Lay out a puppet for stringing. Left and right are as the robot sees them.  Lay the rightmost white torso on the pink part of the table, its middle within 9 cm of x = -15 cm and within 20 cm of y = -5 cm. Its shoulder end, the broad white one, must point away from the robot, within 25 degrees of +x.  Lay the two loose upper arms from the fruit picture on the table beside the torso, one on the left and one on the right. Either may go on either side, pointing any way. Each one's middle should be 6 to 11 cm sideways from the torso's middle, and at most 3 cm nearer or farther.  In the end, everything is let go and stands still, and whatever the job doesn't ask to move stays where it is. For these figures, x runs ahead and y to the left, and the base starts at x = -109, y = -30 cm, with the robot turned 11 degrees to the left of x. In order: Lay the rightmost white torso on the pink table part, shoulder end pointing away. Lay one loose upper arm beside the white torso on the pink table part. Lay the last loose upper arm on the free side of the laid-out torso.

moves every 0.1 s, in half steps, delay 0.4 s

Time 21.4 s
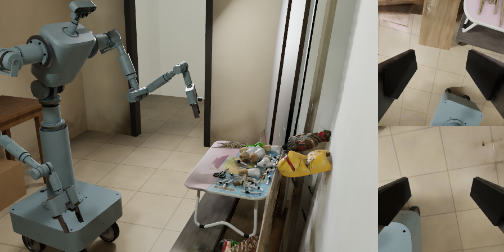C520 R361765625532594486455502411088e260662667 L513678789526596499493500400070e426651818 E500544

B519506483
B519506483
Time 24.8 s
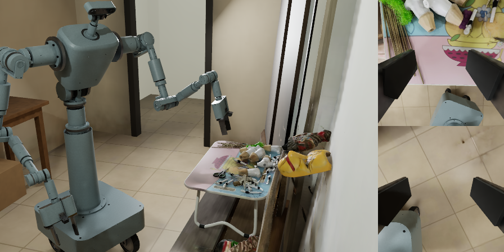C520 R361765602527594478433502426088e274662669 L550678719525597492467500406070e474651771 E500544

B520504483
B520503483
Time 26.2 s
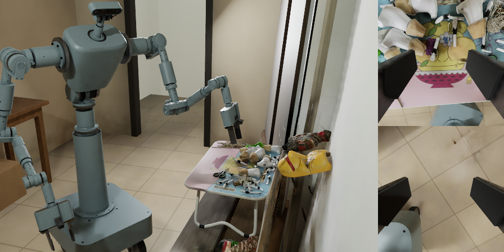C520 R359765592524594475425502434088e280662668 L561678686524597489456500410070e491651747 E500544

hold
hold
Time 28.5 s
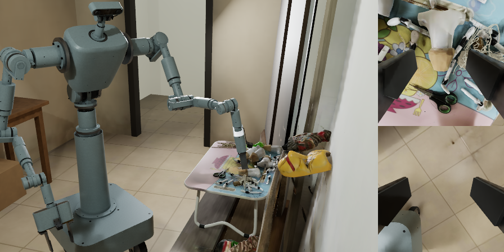C520 R358765590524594475424502435088e281662668 L567698657521598499493500400070e498637725 E500544

L509528502
L506528502
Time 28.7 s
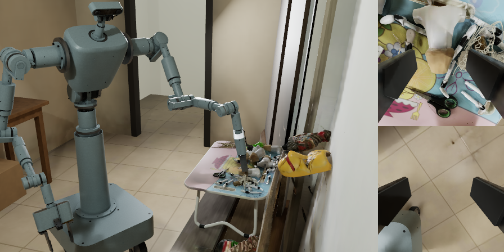C520 R358765590524594475424502435088e281662668 L567701656520598499492500400070e498636725 E500544

L504526501
L503516500501500498460
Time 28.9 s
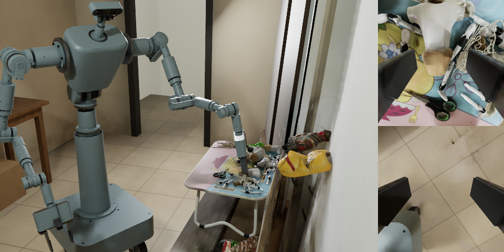C520 R358765590524594475424502435088e281662668 L568703655520598499492500400070e500636726 E500544

L502504501501500498460
L500500500500500500460
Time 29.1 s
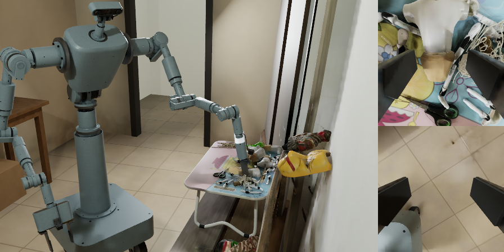C520 R358765590524594475424502435088e281662668 L568706655520598499492500400070e500636726 E500544

L500500500500500500460
L500500500500500500460
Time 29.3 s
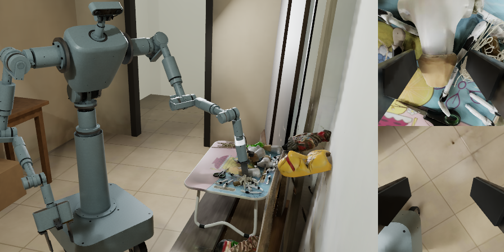C520 R358765590524594475424502435088e281662668 L569708656520598499492501400062e500636727 E500544

L500500500500500500460
L496466507
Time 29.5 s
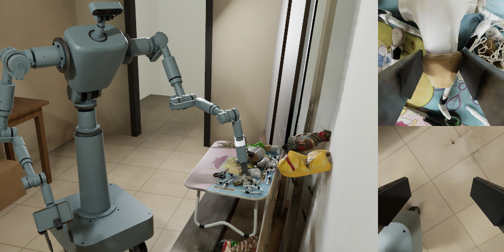C520 R358765590524594475424502435088e281662668 L569709656521598499492501400049e500636726 E500544

L490434515
L474424533
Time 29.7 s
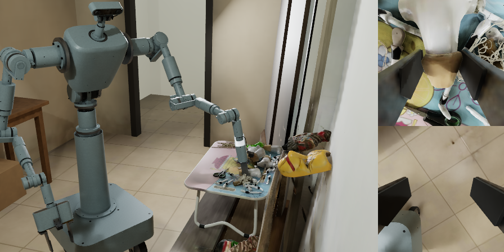C520 R358765590524594475424502435088e281662668 L569709656521598499492501400049e500636726 E500544

L457428553e486540543
L473464535e495526530
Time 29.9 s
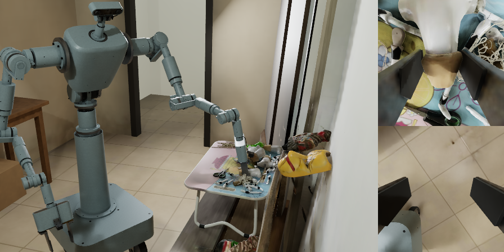C520 R358765590524594475424502435088e281662668 L568706656520598500492501400049e500636727 E500544

L495492509
hold
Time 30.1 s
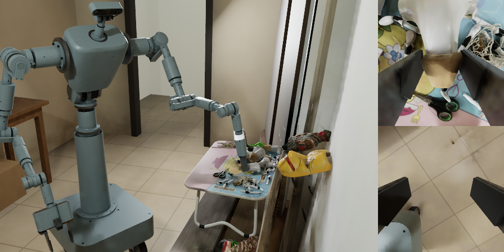C520 R358765590524594475424502436088e281662668 L566697659521598499492501400049e499639729 E500544

hold
hold
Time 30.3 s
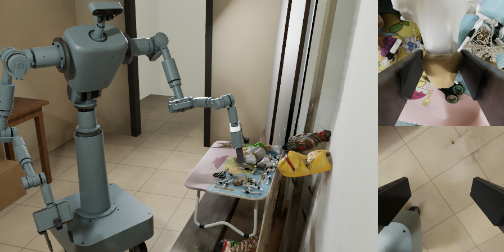C520 R358765590524594475424502435088e281662668 L562692664521598499492501400049e498641732 E500544

L496504505500502500490e498506506
L486514522500508500490e490522523
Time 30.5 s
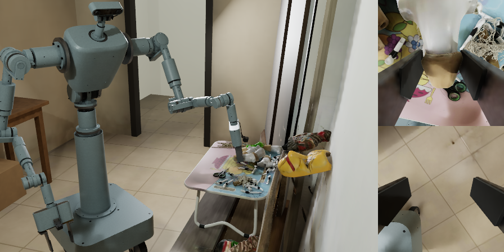C520 R358765590524594475424502435088e281662668 L562692664521598499492501400049e498642733 E500544

L472528544500516500490e478542550
L457538568502520501490e468556573
L442540585502526501490e460562592
L430538596500530500490e449564607
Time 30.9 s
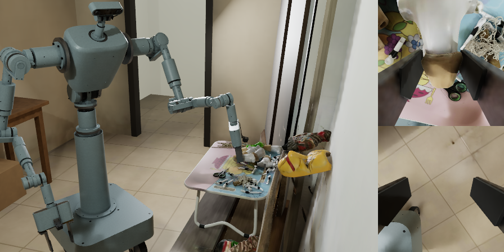C520 R358765590524594475424502435088e281662668 L562693665521598498489500401049e497644735 E500544

L422532602500530500490e442558616
L418522604502532501490e442546616
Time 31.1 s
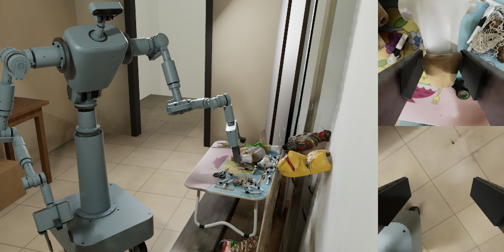C520 R358765590524594475424502436088e281662668 L557697672521598497482501402049e494650742 E500544

L420512598502530501490e447534610
L429504584500526500490e452524598
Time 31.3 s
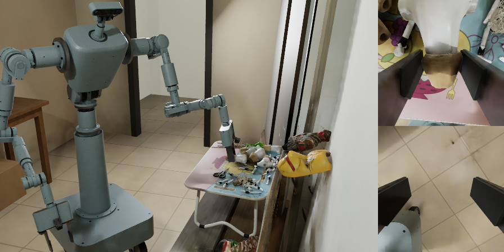C520 R358765590524594475424502436088e281662668 L550700681520598494471500404049e489656753 E500544

L444500565500520500490e460514577
L466500539500512500490e476506546
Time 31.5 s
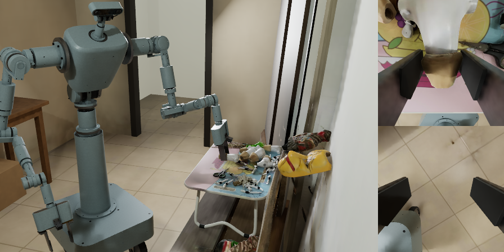C520 R358765590524594475424502436088e281662668 L542702692519598492459501409049e483661764 E500544

L487500515e489502519
L496500505
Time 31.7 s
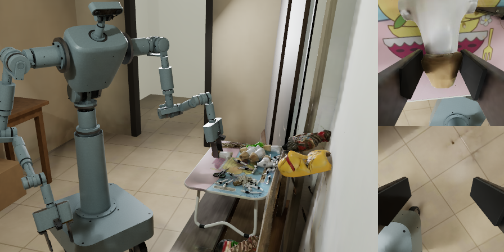C520 R358765590524594475424502436088e281662668 L534702701518598490450501413049e478663774 E500544

hold
hold
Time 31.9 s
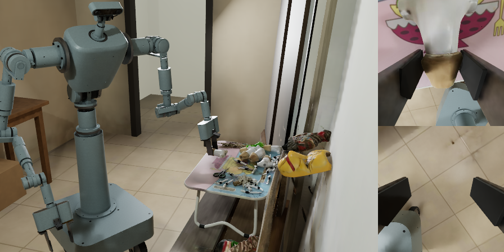C520 R358765590524594475424502435088e281662668 L530703706518598490446501416049e476664779 E500544

hold
L501512498
